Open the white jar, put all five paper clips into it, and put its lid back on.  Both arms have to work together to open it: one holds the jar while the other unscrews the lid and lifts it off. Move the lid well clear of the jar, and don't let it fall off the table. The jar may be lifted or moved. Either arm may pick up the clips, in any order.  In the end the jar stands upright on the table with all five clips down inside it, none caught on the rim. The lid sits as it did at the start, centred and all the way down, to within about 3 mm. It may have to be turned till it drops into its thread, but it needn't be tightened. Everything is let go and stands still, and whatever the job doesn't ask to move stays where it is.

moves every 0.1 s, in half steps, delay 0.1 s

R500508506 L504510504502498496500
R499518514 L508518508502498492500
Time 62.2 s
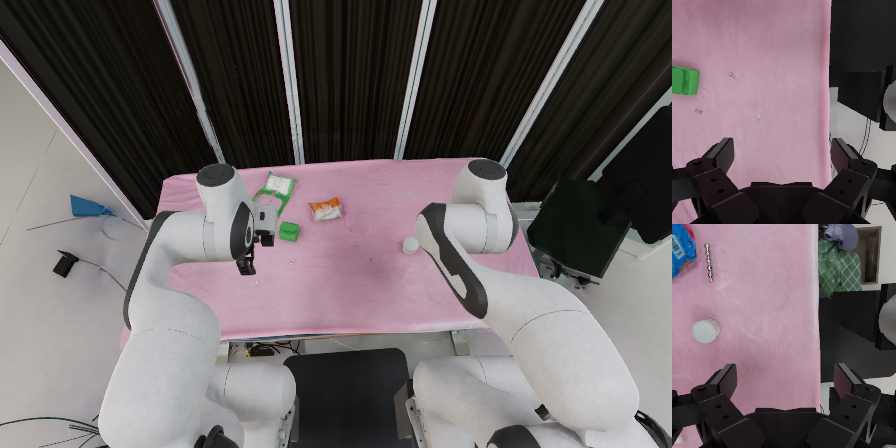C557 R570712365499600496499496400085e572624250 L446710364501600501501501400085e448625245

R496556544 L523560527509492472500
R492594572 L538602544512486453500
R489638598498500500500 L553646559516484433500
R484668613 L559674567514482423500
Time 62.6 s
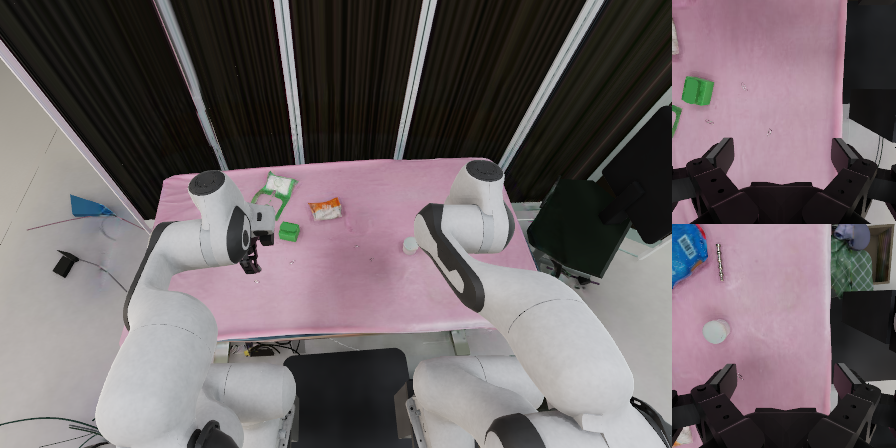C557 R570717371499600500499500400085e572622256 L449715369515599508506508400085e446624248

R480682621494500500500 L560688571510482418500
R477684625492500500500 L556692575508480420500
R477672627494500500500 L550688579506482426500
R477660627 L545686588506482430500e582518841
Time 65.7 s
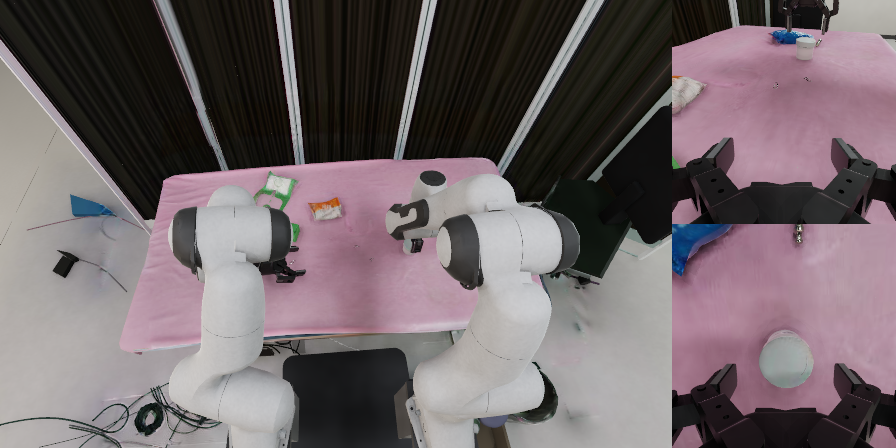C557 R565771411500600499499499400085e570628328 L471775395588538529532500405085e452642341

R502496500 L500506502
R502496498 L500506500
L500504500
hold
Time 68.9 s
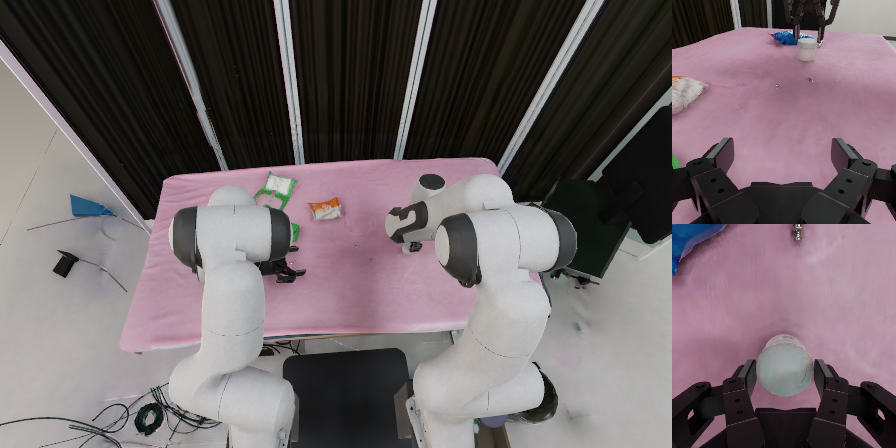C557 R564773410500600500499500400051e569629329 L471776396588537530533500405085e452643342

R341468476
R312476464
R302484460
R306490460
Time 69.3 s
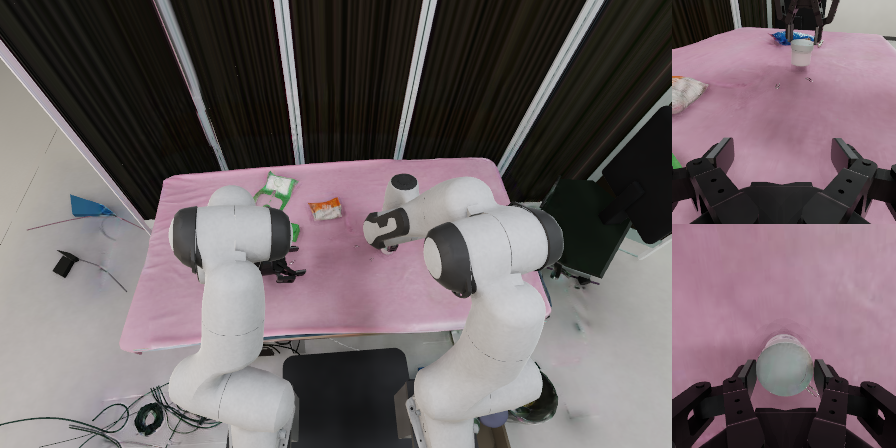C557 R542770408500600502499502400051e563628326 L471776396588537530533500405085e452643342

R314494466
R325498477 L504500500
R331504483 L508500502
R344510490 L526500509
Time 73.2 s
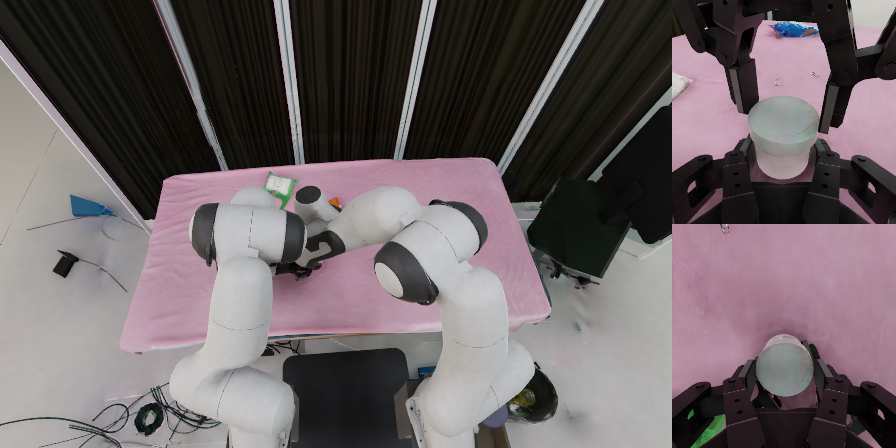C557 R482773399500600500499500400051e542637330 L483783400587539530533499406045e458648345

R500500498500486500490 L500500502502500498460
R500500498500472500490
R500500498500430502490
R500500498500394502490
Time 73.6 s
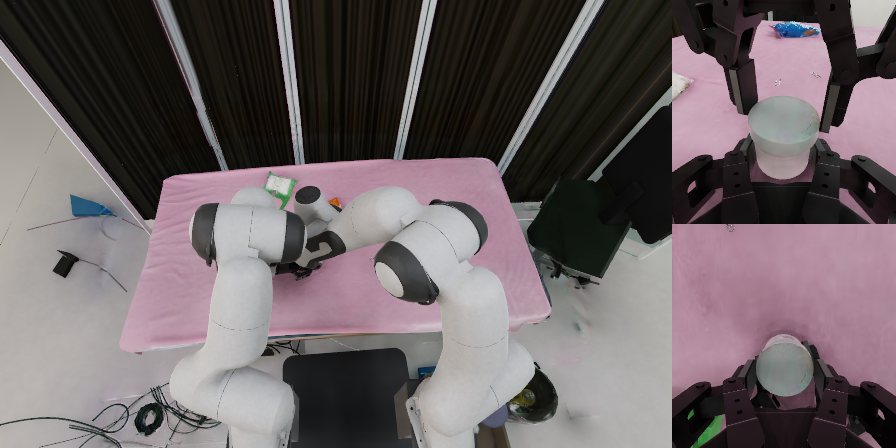C557 R482773399501600500506500400051e543637331 L483783400587538530533499406045e458648345

R500500496498366502490
R500500496498354500490
R500500494498350500490
R498500494498350500490
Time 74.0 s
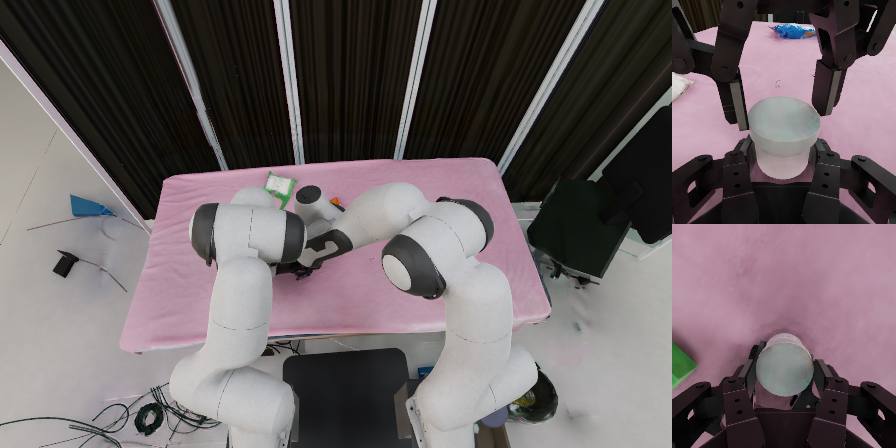C557 R483772399501600500566500425051e546637333 L483783400587538530533499406045e458648346

R498502494498366500490 L496502500
R498502494498380500490 L496502500
R498502494498416500490 L496502500
R500502496498444500490
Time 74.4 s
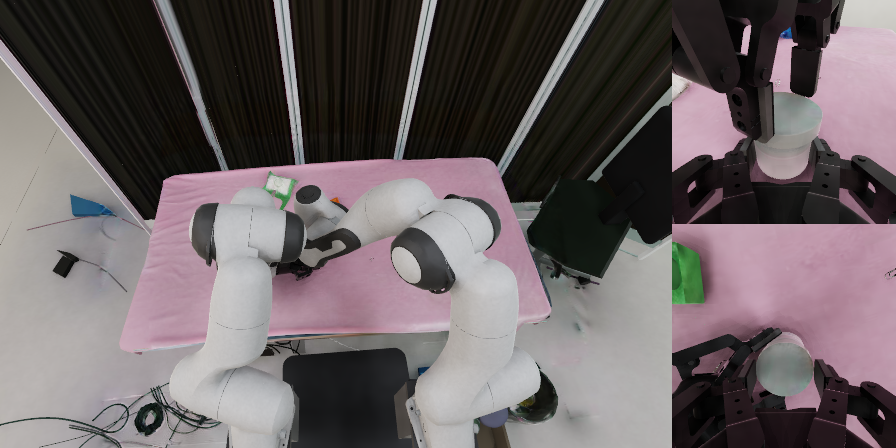C557 R482771399500600501598500482051e550637335 L483784400587538530533499406045e458649346

R502498496498470500490 L498498500
R502492496498484500490 L498500500
R502486494498490500490 L500502500
R504480494498494500490 L500504500
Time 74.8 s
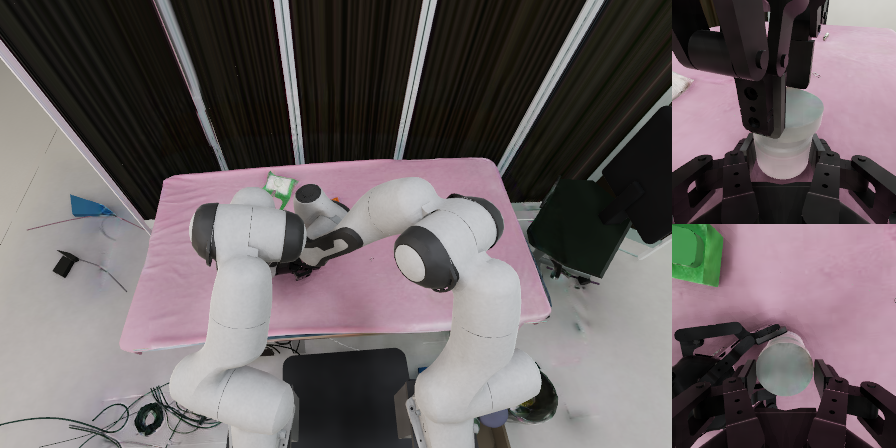C557 R482770400500600501600500498051e551637335 L483784400587538531533500406045e458649346

R504478496 L500506498
R506478496 L502508498
R506482494 L502510498
R504488492 L502512498
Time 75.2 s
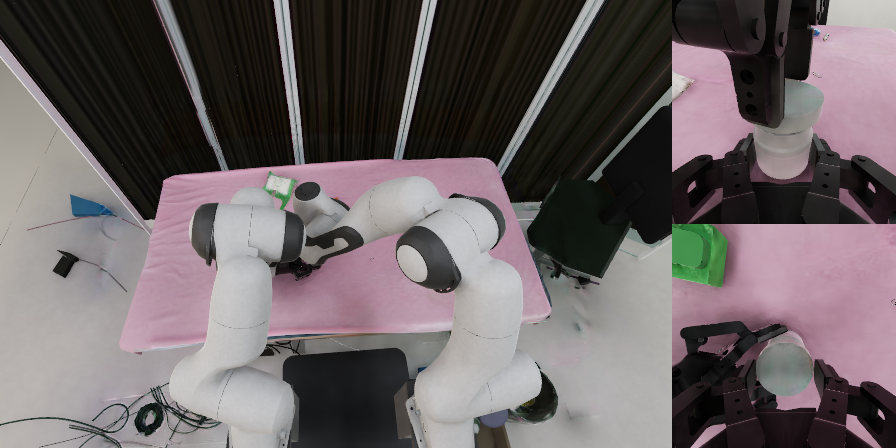C557 R482768400500600501600500499051e552637335 L483784400588537531533500406045e458649346

R504492492 L502512498
R505494490 L502514498
R505494490 L502514498
R505494490 L502514498
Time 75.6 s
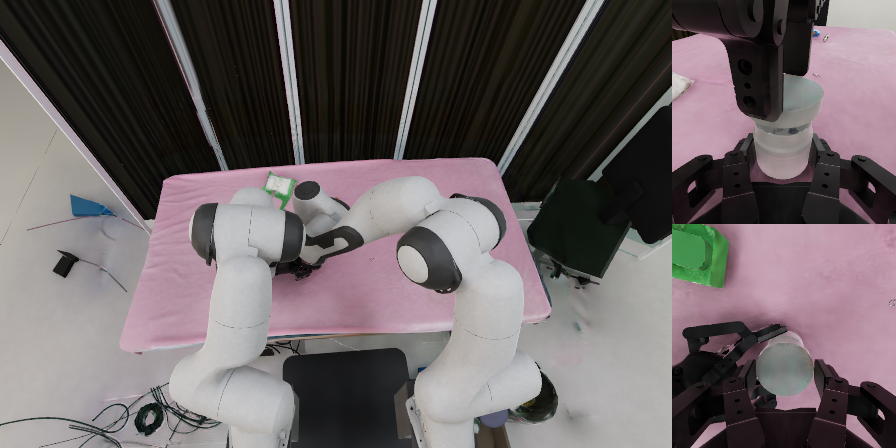C557 R482768400500600501600500499051e552636335 L483784400588537531533500406045e458649346

R505494490 L502514498
R504494492 L502514498
R504494492 L502514498
R504496492 L502514498
R504498492 L502514498
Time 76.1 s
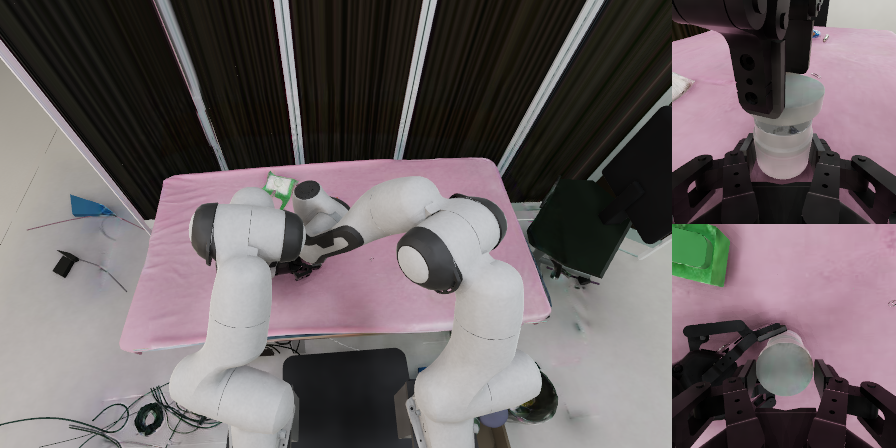C557 R482767400500600501600500501051e552636334 L483784400588536531533500406045e458650347

R504498492 L502514498
R504498492 L502514498
R504498492 L502514498
R504500492 L502514498
R504500494 L502514498
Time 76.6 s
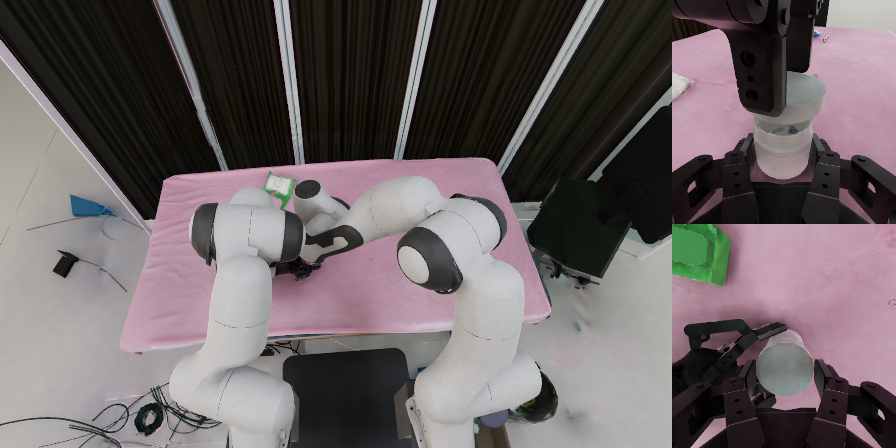C557 R482767400500600500600500501051e552636334 L483784400588536531533500406045e458650347

R504500494 L502514498
R502500496 L502514498
L502514498
L502514498
R512502495 L502512498500502502522
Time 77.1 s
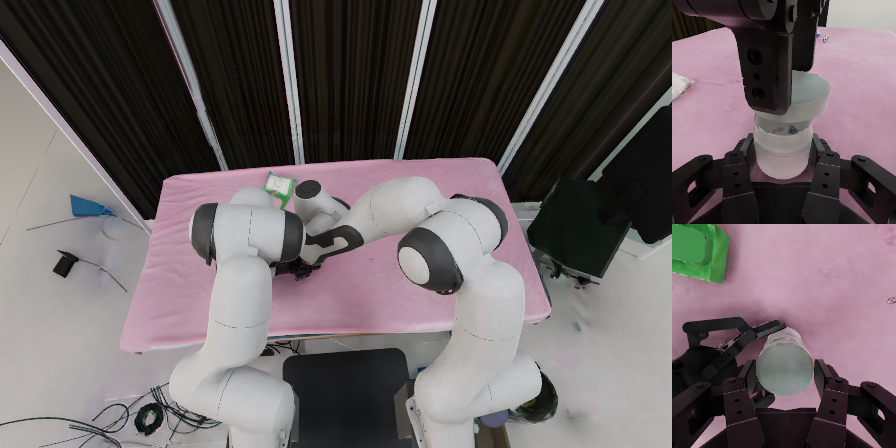C557 R482767399500600500600500501051e552635334 L483784400588536531533500406045e458650347

R522502493 L502512498500502502522
R569500486 L498508498500502502522
R611500478 L494504496500502502516
R656498470 L483486485
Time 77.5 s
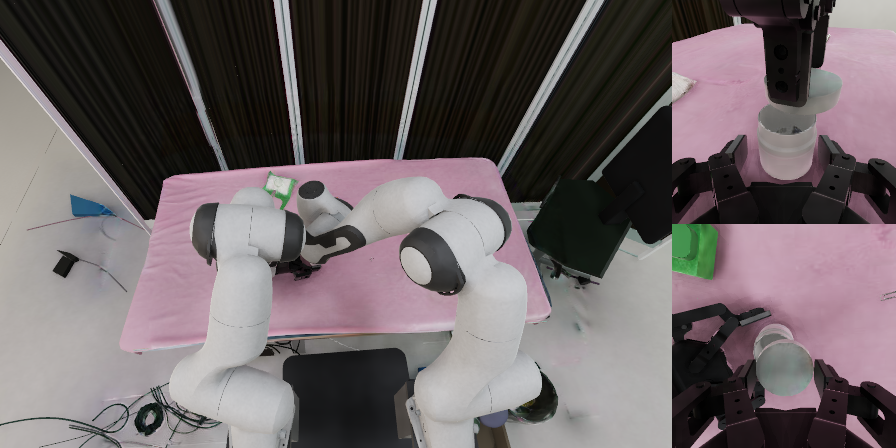C557 R487767398501600498600499501051e554634332 L483784401588536531533500406065e458650347

R682496461 L471470478
R695494454 L461444474
R695492452 L456418470498502504500
R691490452506500500490 L458404468489502511500
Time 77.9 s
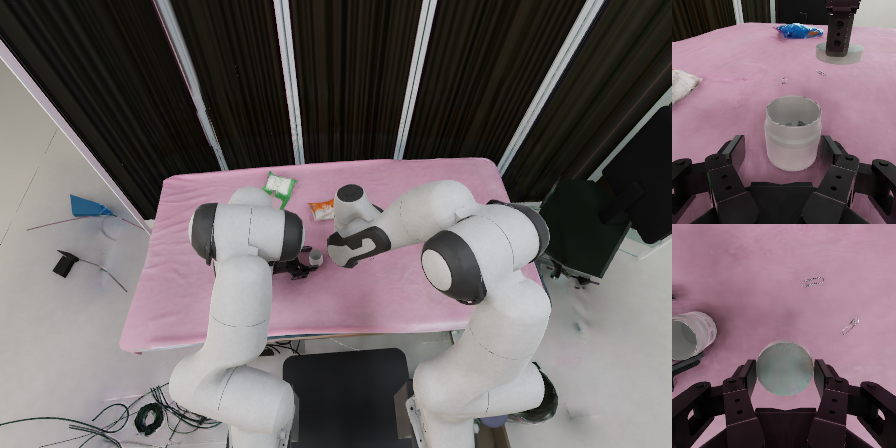C557 R514768394501600497600499501051e562627325 L479784402587537532534501406067e457649346

R687490454506500500490 L466398468483500521500
R685490456508500500490 L472414470472496541500
R686492460508500500490 L479430471463494554500
R686492462508500500490 L485446471459490564500
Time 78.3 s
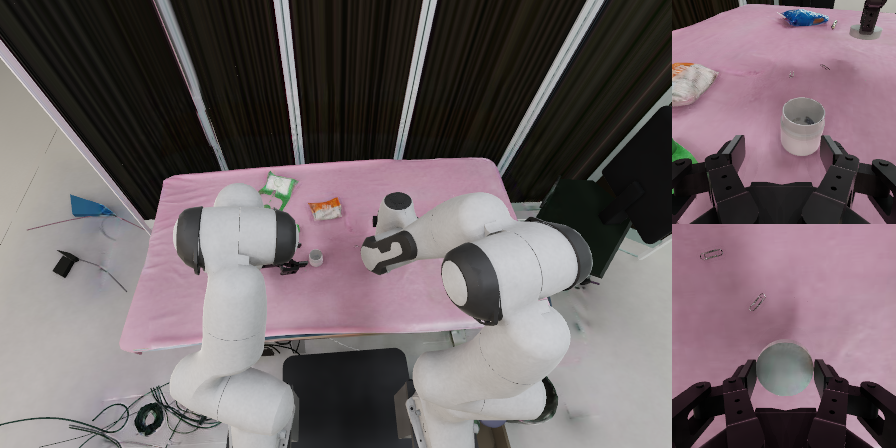C557 R543768386500600496600500501051e568622313 L471777402580551530536499407067e456640338

R684494466508500500490 L488458469456488568500
R672494469508500500490 L481468471458486570500
R662494474508500500490 L474474471460484570500
R639494479506498498490 L467480474466484566469
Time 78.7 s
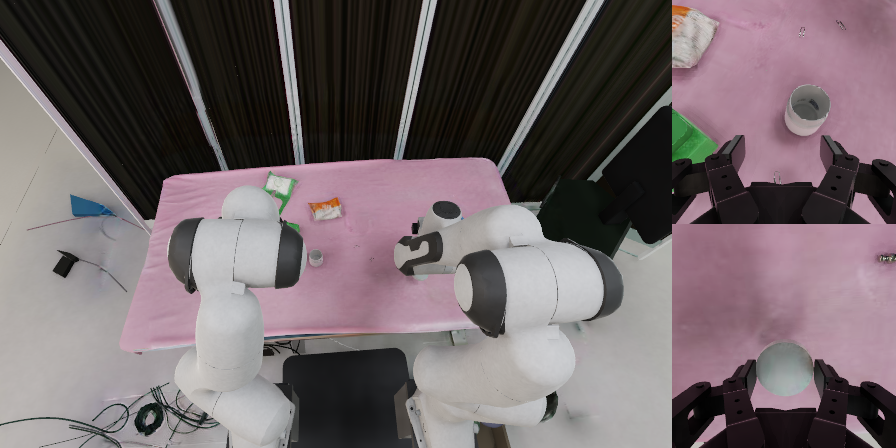C557 R572768380499600497600501501051e572619306 L468773402554582519542493410067e461630324

R621496484506498498490 L465482478471484565469
R595506491506500498490 L467484478475484557470
R576516496506500498490 L469484480479484551485
R552524501506498498490 L473500481486486543500e525498483
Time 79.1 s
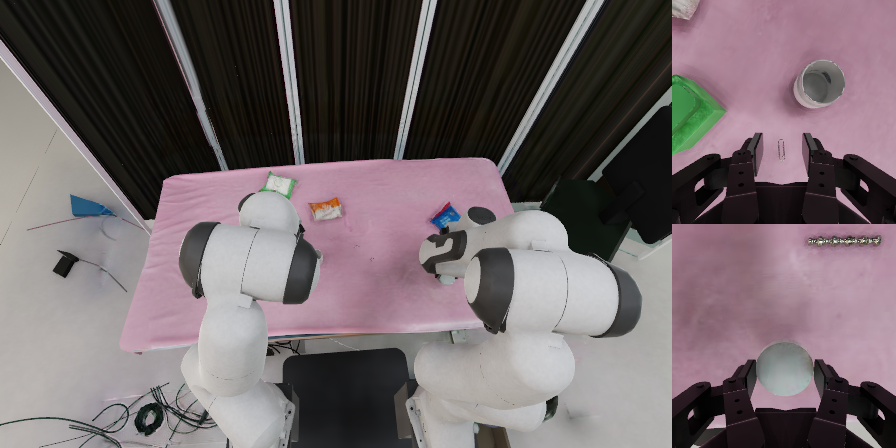C557 R591767376499600497600501500051e575618303 L463772401522597507551494414036e467628320

R536530504 L475516483488488537500e534510498
R522530507 L477540485493492528500
R513526511 L479554487495494522500
R509522513 L482552493497496518500
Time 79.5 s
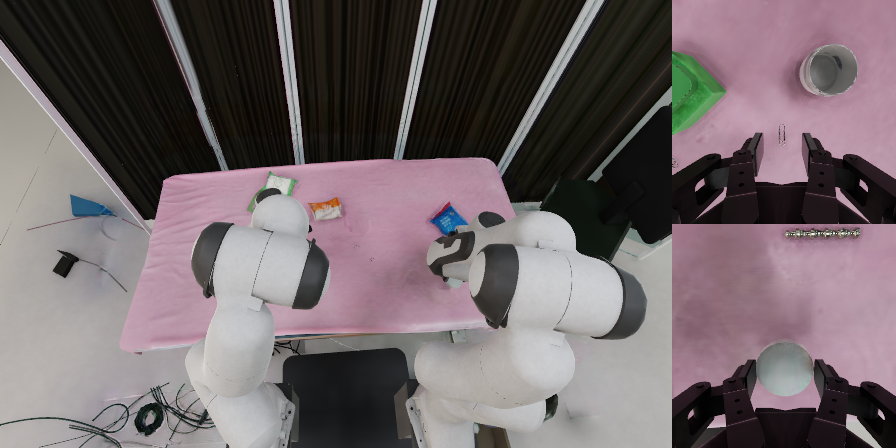C557 R595769374499600499600501500051e577619304 L461775399507600501556497417035e471630320

R509518515 L490546499497496512500
R509514515 L496528504500496506500
R511514515 L498514506
R511514515 L500504508504496500500
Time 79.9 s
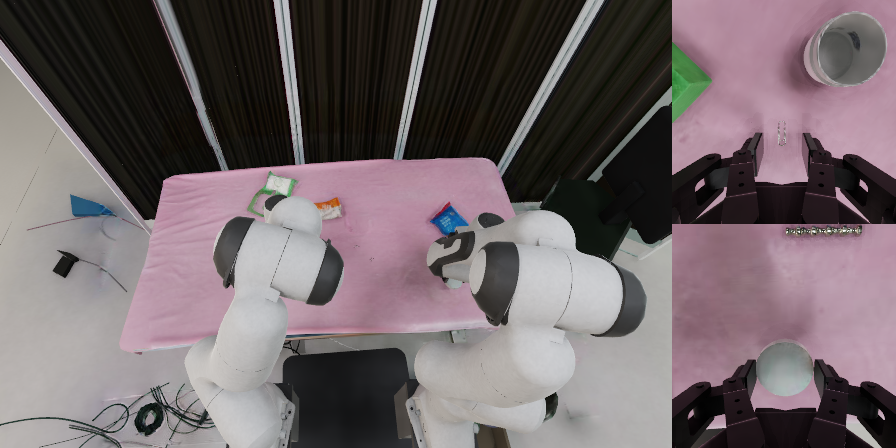C557 R595770374499600499600501500051e577619305 L459783398500600498555499417035e477635324

R511514515 L500498506504496498500
R511514515 L502498504504496498500
R511514515 L502500504
R507514512 L502502504
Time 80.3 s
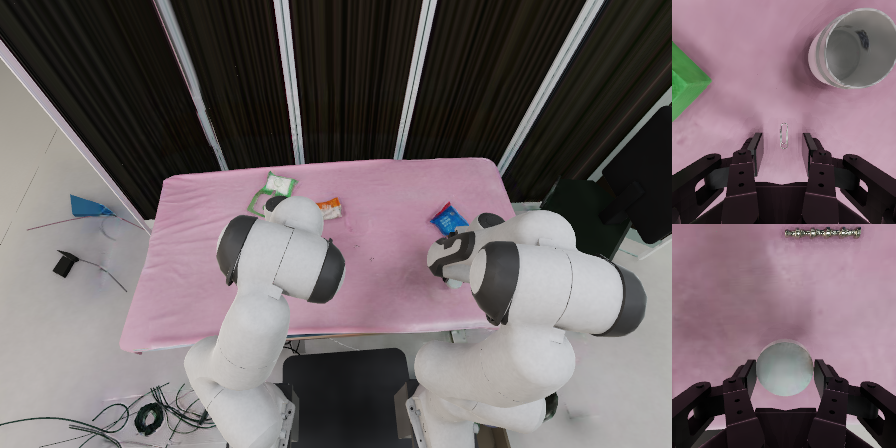C557 R596770374499600499600501501051e577619305 L459784398500600498556499417035e477636325

R503510510 L502502504
R499506510 L500502504
R499500512 L500502504
R499498512 L500504502
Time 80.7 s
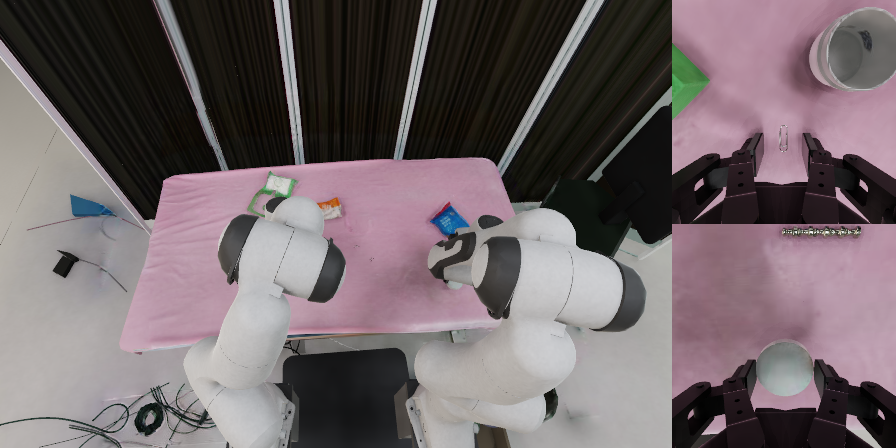C557 R597772374500600500600500502051e578620307 L459785398500600499557499418035e477636326

R499498510 L502506502
R499498510 L504508500
R499498510 L504510498
R499498510 L504510498
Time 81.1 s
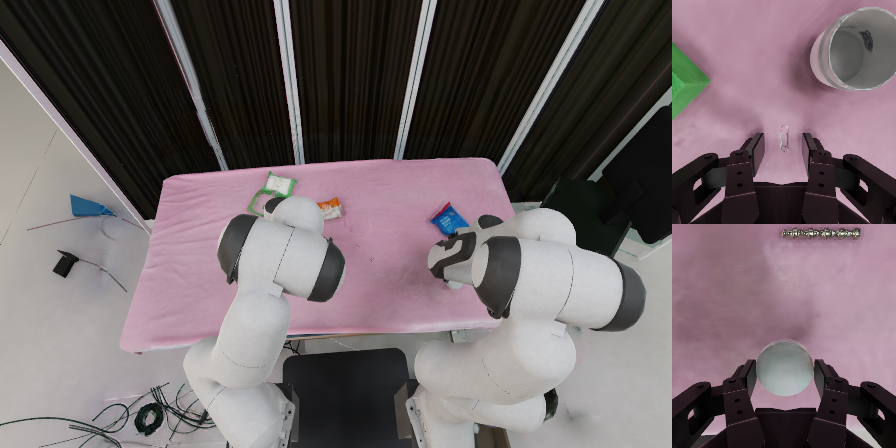C557 R597772375500600500600500502051e578620307 L459785398500600499557499418035e477636326

R499498510 L504510498
R499498510 L504510498
R500498508 L504510498
R498500506 L504510498
